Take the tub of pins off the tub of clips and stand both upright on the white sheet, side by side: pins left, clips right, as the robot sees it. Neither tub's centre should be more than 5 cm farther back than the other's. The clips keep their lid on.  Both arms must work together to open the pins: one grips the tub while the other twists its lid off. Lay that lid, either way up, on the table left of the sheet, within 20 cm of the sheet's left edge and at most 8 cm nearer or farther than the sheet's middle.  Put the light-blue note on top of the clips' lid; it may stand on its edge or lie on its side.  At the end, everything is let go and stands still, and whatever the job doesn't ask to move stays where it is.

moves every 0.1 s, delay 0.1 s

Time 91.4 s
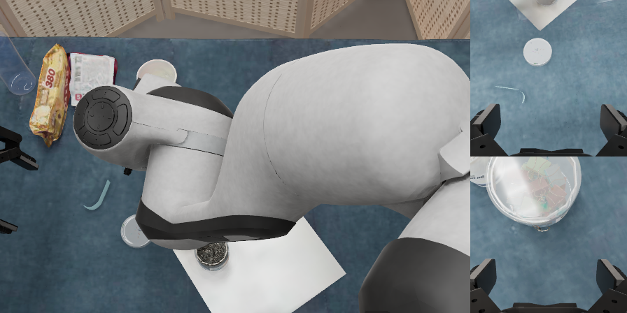C567 R473704339509594532594503466085e542573268 L427676307542591493483500401085e429564210

R508501516504490497500
R504502510502494499500
R501503507502496499500
R502503507502495499500
R503504508502495499500
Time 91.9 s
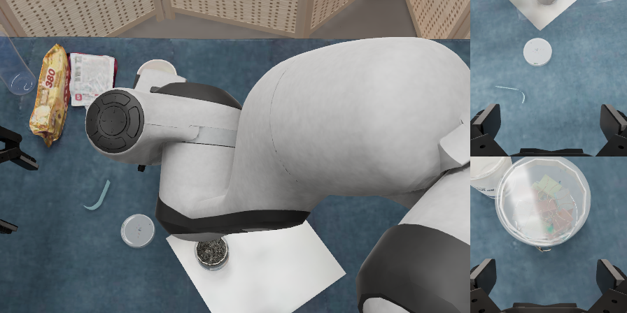C567 R476705344508593537597501476085e542573269 L427676307542591493483500401085e429564210

R502504507502495499500
R501502506502496499500
R500503505502497499500
R501504506502497499500
R500503504
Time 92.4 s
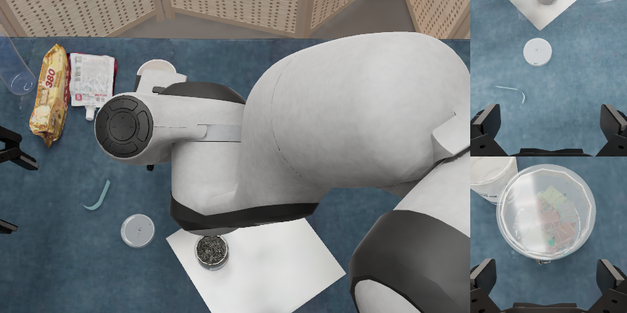C567 R476707347507591540599500484085e541575271 L427676307542591493483500401085e429564210

hold
hold
hold
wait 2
R501504502
R501509503
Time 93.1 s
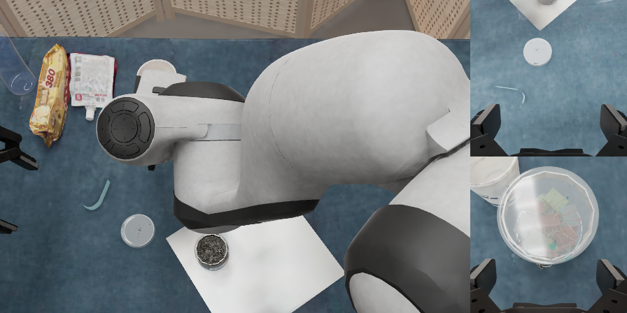C567 R476707347507591541599500484085e541576272 L427676307542591493483500401085e429564210

R501517506
R499521508
R499514507
R499510506
R499508505
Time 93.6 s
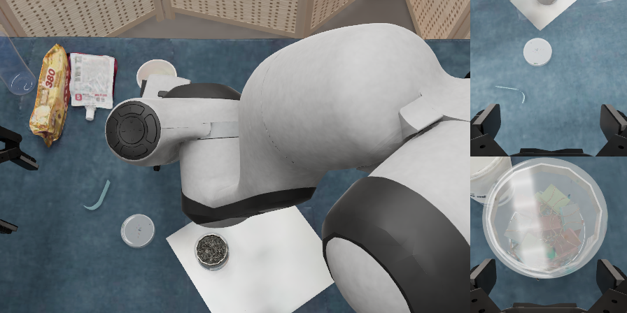C567 R477715350507591541599500484085e539580277 L427676307542591493483500401085e429564210

R500512505
R499509504
R499505504
R499504504
R500506505
